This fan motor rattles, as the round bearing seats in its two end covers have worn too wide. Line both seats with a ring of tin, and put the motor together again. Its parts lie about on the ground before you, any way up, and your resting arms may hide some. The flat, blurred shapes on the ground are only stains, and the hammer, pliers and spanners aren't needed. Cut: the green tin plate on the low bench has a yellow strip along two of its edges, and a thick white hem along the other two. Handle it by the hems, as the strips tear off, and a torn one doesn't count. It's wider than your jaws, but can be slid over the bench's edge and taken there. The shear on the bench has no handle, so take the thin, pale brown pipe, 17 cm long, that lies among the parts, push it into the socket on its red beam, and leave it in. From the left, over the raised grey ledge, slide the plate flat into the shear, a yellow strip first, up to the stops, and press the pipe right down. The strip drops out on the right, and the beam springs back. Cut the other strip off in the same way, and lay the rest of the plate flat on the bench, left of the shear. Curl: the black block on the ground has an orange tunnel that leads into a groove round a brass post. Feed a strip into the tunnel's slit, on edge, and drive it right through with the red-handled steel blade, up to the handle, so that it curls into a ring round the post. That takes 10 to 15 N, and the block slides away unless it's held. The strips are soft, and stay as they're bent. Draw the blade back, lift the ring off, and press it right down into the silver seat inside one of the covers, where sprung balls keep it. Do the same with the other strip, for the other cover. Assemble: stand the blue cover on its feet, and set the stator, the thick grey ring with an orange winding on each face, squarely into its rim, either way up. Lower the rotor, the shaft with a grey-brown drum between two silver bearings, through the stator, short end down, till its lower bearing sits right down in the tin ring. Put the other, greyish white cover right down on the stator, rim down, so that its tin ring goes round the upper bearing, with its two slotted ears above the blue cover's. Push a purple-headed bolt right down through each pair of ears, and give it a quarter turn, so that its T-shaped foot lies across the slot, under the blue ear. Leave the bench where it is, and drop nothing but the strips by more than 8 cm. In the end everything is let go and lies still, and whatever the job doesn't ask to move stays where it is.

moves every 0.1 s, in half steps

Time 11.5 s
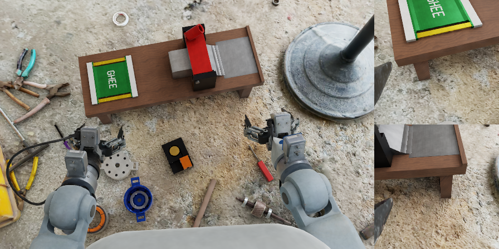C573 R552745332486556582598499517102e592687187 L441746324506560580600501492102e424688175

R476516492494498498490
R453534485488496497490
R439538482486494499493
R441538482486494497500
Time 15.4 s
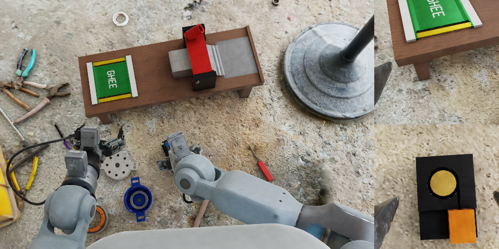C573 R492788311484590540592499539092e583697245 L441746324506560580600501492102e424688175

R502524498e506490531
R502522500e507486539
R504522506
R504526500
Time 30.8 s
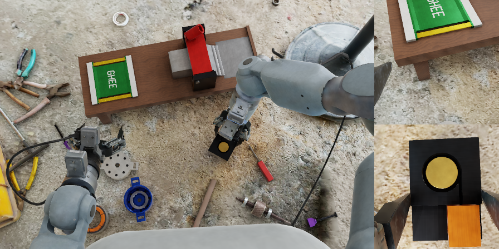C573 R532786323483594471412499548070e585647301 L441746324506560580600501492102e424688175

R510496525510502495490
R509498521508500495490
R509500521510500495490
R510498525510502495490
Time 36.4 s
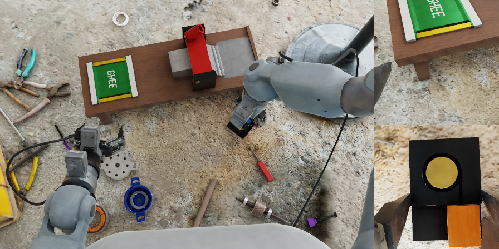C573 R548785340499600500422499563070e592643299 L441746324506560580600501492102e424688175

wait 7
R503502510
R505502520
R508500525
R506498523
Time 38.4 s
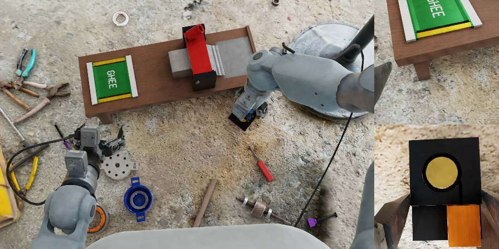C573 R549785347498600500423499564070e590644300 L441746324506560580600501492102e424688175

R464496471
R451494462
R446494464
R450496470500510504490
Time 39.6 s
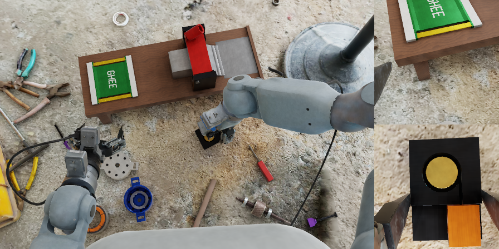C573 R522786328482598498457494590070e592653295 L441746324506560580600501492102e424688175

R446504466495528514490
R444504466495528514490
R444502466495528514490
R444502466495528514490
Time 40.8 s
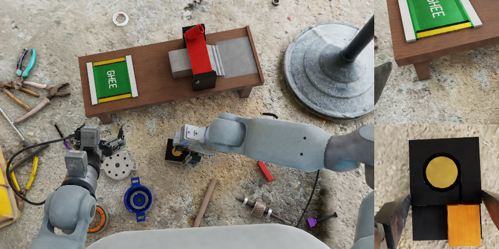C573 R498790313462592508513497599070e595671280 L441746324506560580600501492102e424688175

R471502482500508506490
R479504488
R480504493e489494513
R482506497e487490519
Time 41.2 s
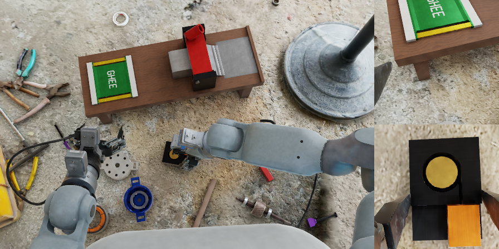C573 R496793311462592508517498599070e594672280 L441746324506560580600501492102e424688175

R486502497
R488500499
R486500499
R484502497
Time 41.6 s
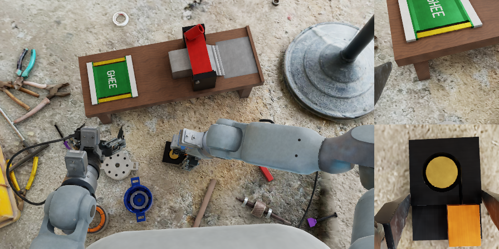C573 R496794312462592509517498599070e592672281 L441746324506560580600501492102e424688175

R486506495e489492513
R488504493e491492513
R493502491
R497502490
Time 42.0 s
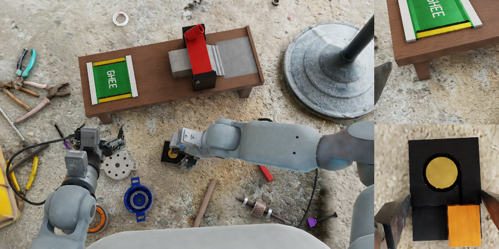C573 R495794312461592509517498599070e591671283 L441746324506560580600501492102e424688175

R497502490
R495502490
R495502490
R497502490
R497502490
R495502490
R495502490
R497502490
R497502490
R495502490
R495502490
R497502490
R497502490
R495502490
R495502490
R497502490
R497502490
R495502490
R495502490
R497502490
R497502490
R495502490
R495502490498498502518
R497502490498498502518
R499504490500498500515
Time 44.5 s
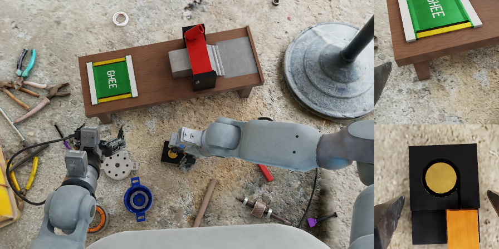C573 R494794313459591509516498599084e591670283 L441746324506560580600501492102e424688175

R503508486498500498505
R503508486
R503508486
R505510484
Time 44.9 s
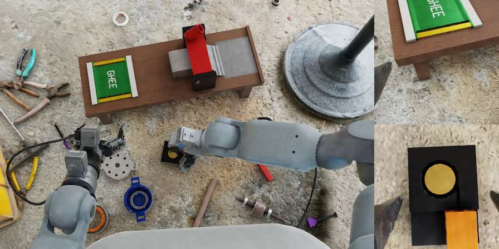C573 R494793313460591509517498599086e591670283 L441746324506560580600501492102e424688175

R505510484
R505510486
R505492486
R505474484
R505468484
R507472480
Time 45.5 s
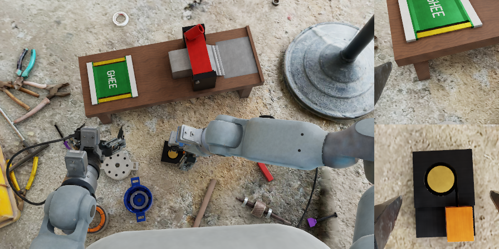C573 R494788312460591509517498599086e594667284 L441746324506560580600501492102e424688175

R514482471498482502500e512462523
R519492465498466502500e506452534
R535502464498460498500
R537508459496460500500
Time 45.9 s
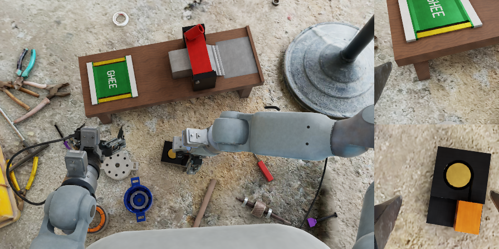C573 R497784307456590498493499600086e595660289 L441746324506560580600501492102e424688175

R537512459496460500500
R539512459498462500500
R537510459498462500460
R537510457496460500460
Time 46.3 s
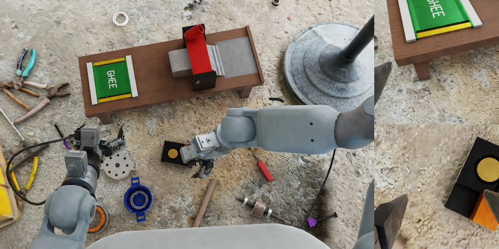C573 R502785301457589484465500594067e595655292 L441746324506560580600501492102e424688175

R537510459496460500468
R535510458496462500488
R535510458496462500500
R535508458498462502500
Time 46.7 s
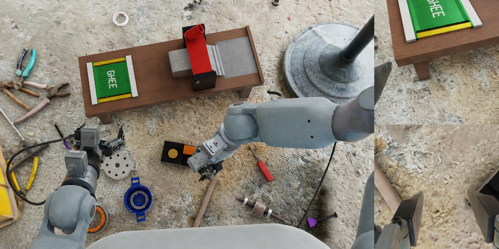C573 R507785294461588471440500580045e593652295 L441746324506560580600501492102e424688175

R535508460498462502500e494500504
R537508457496460500500
R529508460496464500500
R527508466498470500500
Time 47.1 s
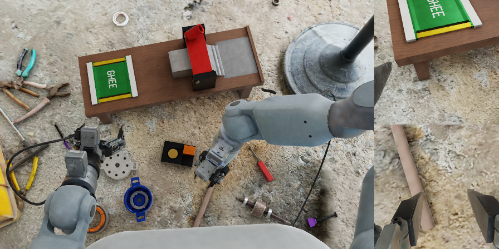C573 R512785288469587461421499561045e591651296 L441746324506560580600501492102e424688175

R526508472498478500500
R520508479498488498500
R517508481498488498500
R516506479498486500500
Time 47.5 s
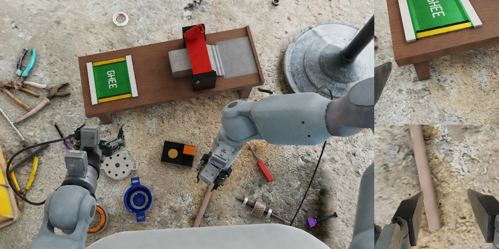C573 R514785286473586458414498552045e589650297 L441746324506560580600501492102e424688175

R518506477498486500500
R520506477498486498500
R518506477496484498500
R514506479496488500500
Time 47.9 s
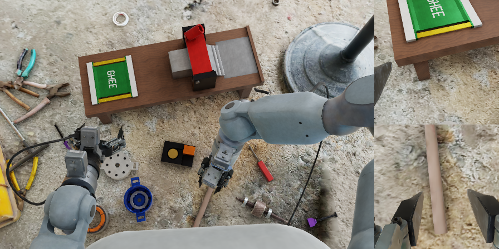C573 R516785283477586454410498543045e588650298 L441746324506560580600501492102e424688175

R513508487e502508496
R513508489
R509506489
R509506487
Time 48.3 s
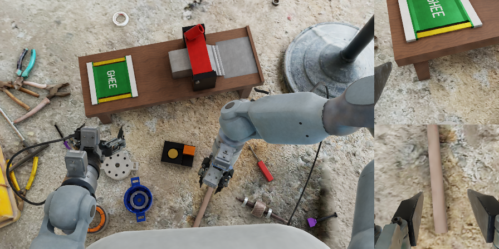C573 R516785283477586454409498542045e588650298 L441746324506560580600501492102e424688175

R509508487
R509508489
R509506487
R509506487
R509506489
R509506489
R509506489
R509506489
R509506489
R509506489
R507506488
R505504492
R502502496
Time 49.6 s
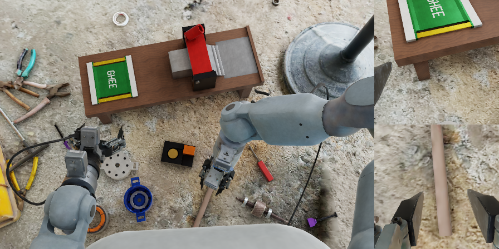C573 R517785282477586453409499542045e588651298 L441746324506560580600501492102e424688175

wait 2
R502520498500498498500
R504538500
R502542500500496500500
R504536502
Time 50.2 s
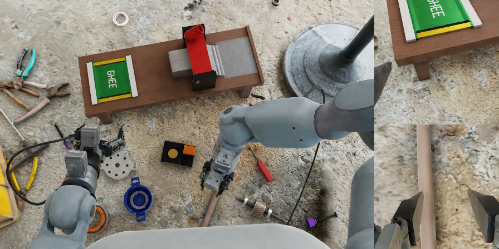C573 R518792282479586453408500540045e585655297 L441746324506560580600501492102e424688175

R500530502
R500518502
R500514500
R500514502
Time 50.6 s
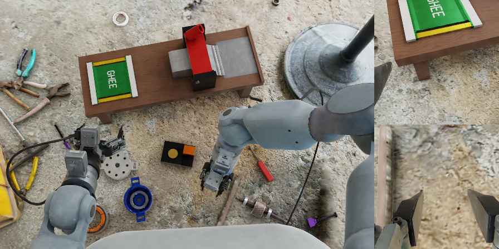C573 R518796282479586453408500540045e583658296 L441746324506560580600501492102e424688175

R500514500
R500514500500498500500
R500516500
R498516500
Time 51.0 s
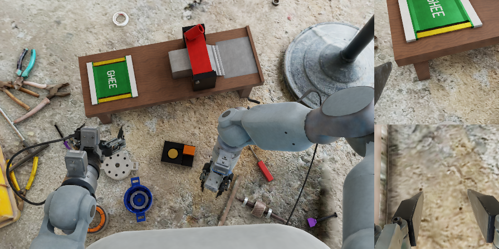C573 R518799282480586453408500539045e581659296 L441746324506560580600501492102e424688175

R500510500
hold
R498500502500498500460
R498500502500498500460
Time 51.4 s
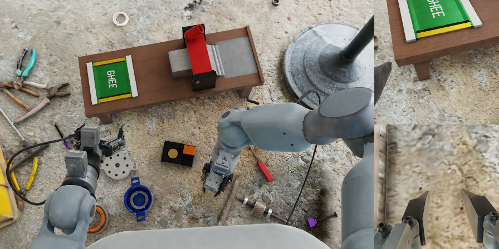C573 R518800282480586453408500539023e580660296 L441746324506560580600501492102e424688175

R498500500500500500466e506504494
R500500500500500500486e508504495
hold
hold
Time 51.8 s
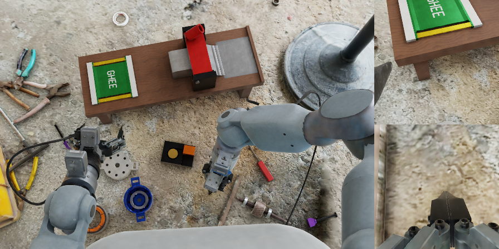C573 R518800282480586453408500539000e581661295 L441746324506560580600501492102e424688175

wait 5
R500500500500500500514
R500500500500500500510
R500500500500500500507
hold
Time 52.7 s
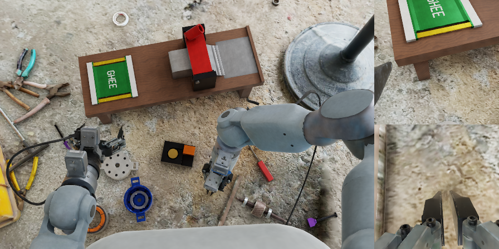C573 R518800282480586453408500539009e581660295 L441746324506560580600501492102e424688175

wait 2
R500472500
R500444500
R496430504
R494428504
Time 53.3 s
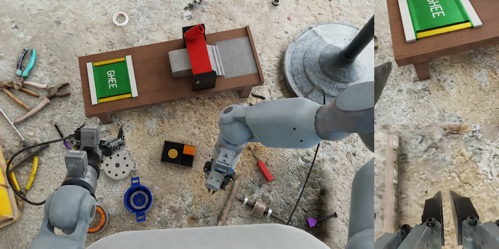C573 R519789282480586452408500539009e586655297 L441746324506560580600501492102e424688175

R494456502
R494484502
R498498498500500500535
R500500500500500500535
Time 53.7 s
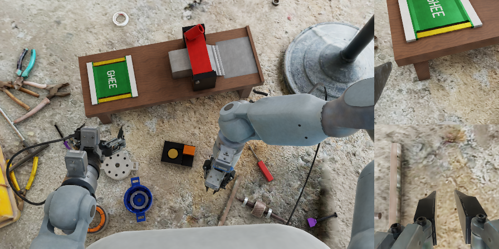C573 R518786282480586453408500539028e588652297 L441746324506560580600501492102e424688175

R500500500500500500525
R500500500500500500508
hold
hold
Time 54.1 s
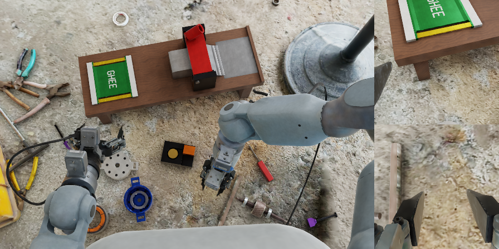C573 R518786282480586453408500539044e588651297 L441746324506560580600501492102e424688175

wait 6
R530500506
R556500508
R565500511502502500500
R536498505
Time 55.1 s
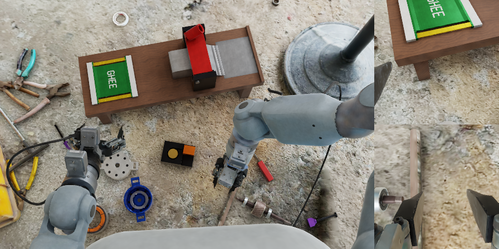C573 R527786283479586453408499539044e594649296 L441746324506560580600501492102e424688175

R528498502
R528498502
R532500504
R524500504500502500500
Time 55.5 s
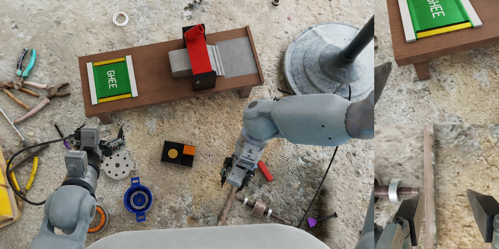C573 R533785284479586453408499539044e597648294 L441746324506560580600501492102e424688175

R520500503
R520502501
R516500501
R516500503
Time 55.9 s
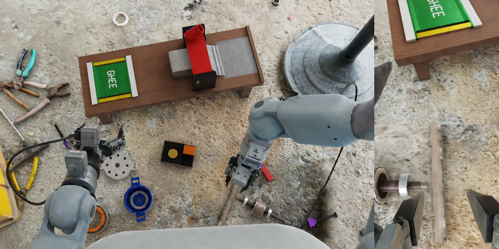C573 R536785284479586453408499540044e599647294 L441746324506560580600501492102e424688175

R516500503
R514500503
R508500503
Re506506494
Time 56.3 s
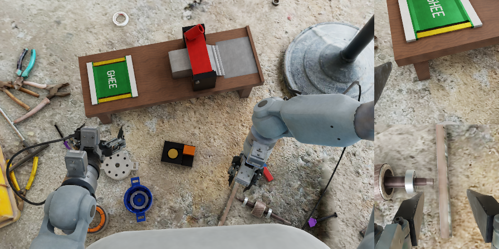C573 R538785285479586453408499540044e600647293 L441746324506560580600501492102e424688175

Re504506494
hold
hold
hold
R502520500
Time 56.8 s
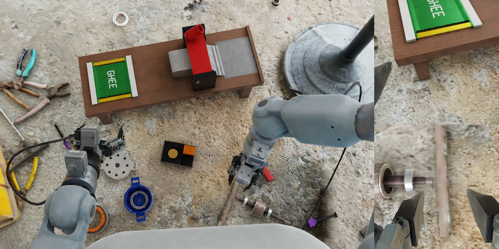C573 R538786285479586454408499540044e600648292 L441746324506560580600501492102e424688175

R502538500
R502544500
R502536500
R502530502498502498500
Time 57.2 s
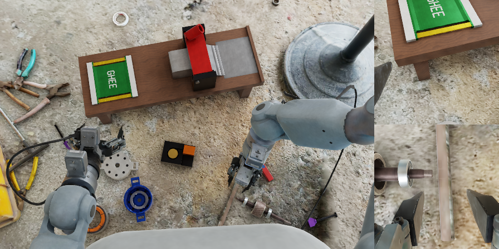C573 R538793285479586453408499540044e597653292 L441746324506560580600501492102e424688175

R500516502
R500514502
R500514502
R498516500
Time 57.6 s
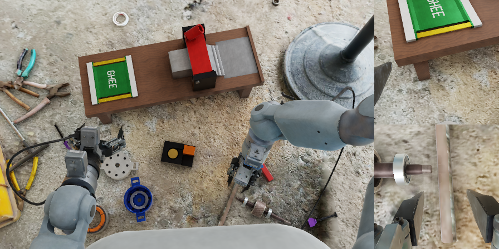C573 R538796285479586453409500541044e594655292 L441746324506560580600501492102e424688175

R500516500
R500516500
R500514500
R498508500
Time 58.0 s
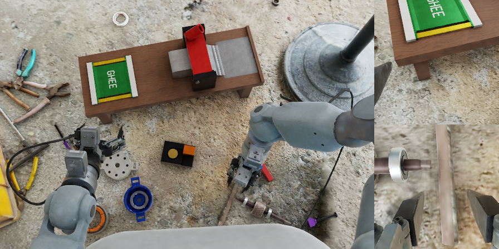C573 R539799285479586453409500541044e593657292 L441746324506560580600501492102e424688175

R498504500
R498502500500500502460
R498500500500500502460
R498500500500500500467
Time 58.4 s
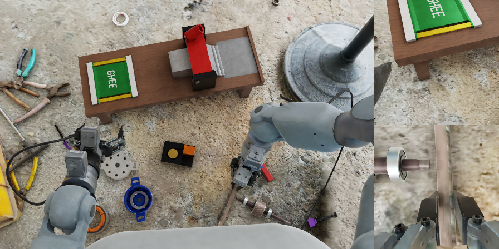C573 R538799285478585453409499541015e593657292 L441746324506560580600501492102e423688175

R500500500500500500485
R500500500500500500485
R500500500500500500485
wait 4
R500470504502502500490 L519488517504508498500
R500440506504502500490 L540476535510514497500
R495424510504502500490 L549470542512516495500
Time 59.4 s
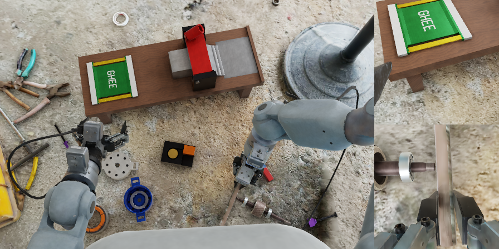C573 R540792286479586455409500542015e598652292 L446743328512556582599499486102e422688178

R490452503 L532486522506510496500
R491454509506502502490 L530484524506510498500e476504524
R497440514510506501490 L544478533508516497500e471506534
R499426520512506501490 L551470542510518495500
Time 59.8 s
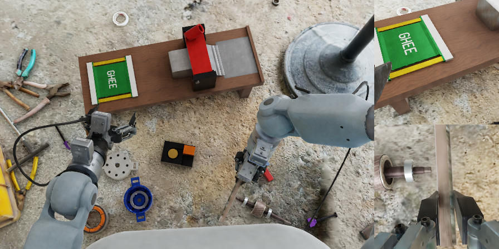C573 R539781289477589460411497545015e605644291 L453738335521550584597498476102e418690183

R491452509508502501490 L530484524506510496500
R493452512508502501490e531476484 L530486522506512496500
R497438514510504501490e542468475 L544480531508516497500
R494426522512508501490 L549472542510516495500
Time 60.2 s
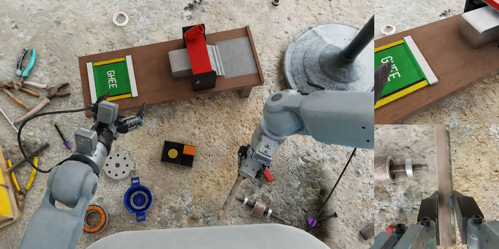C573 R540770292477591467412495548015e613637287 L460734341531544584594497467102e416692190

R491454511508504503490 L532484524506510496500
R491454511508502503490 L528486524506510498500
R497440516510506499490 L544480531510516497500
R496424522512506501490 L549472540512518495500
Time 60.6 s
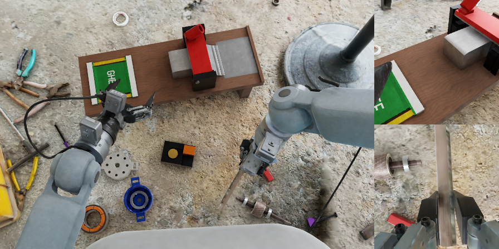C573 R539759295475593474414492551015e618630283 L468729347540538584591497458102e415693197

R493452510506502502490 L528488524506510498500
R495454512508504501490 L528486524506510498500
R499440516510506499490 L544478531508516497500
R495426520512506501490 L549472542510518497500
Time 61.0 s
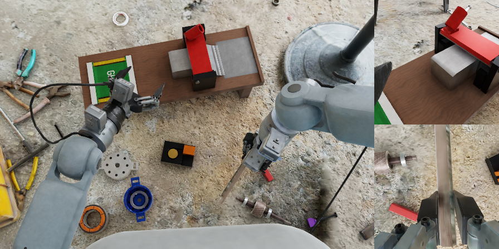C573 R540748298475595481416489553015e623625279 L475724354548532582586498450102e414695204

R493454512508502503490e522490476 L528486526506510498500
R495454512508502501490e520494473 L528486524506510496500
R497440514510506501490 L544480529508516495500
R493426520512506501490 L549472540510516495500
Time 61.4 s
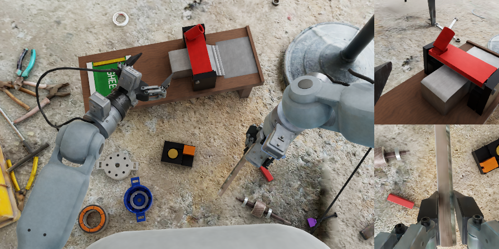C573 R540737301474596488418485555015e628622273 L482719360557525578581499442102e415696213

R495452512508504501490 L530486526506510498500
R495452514508504501490 L532486524506510498500
R499440516510506501490 L542480531508516497500
R494426524514506501490 L549472540510518495500
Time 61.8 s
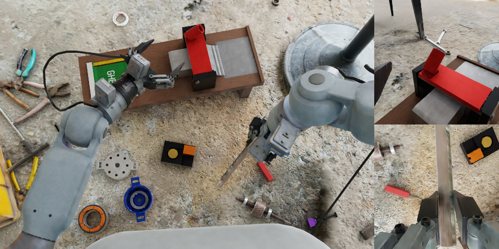C573 R540726304474597495420482558015e631618269 L490715366564519574575501434102e416697222

R495454512508504501490 L528486526506510496500
R495456518510504501490 L511500509
R502446528512506499490 L504506498
R498442532512506501490 L506502496
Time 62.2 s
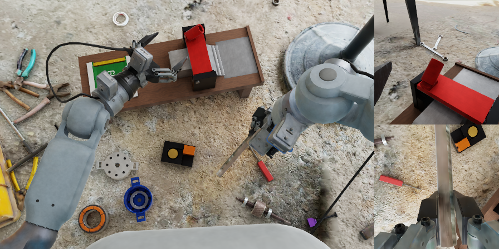C573 R540716308475597503423478559015e633615265 L491714369566518573574501432102e417697226

R497452544514506501490e505500490 L506500496
R500460558516508499490e500504498 L506500498
R498470550512506501490 L506500498
R500484554510506501490 L506500496
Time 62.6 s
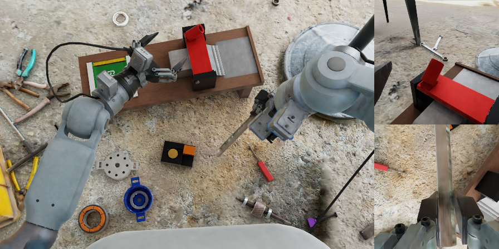C573 R540709318475596513425472561015e633615265 L491714369566518573574501432102e417697226

R501492568512508499490 L506502496
R503492574512508499490 L506502496
R501494572512506499490 L506500496
R502496576512508499490 L506500498
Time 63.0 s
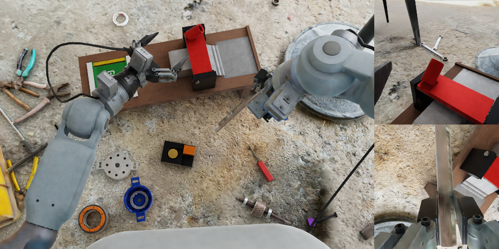C573 R540708332476595522428468562015e631615269 L492714369566517573574501432102e417697226

R502498576512508501490 L506502498
R503500546508504501490e493512512 L506502496
R503500544506504498490e493514512 L506502496
R500500560510506501490 L506500496
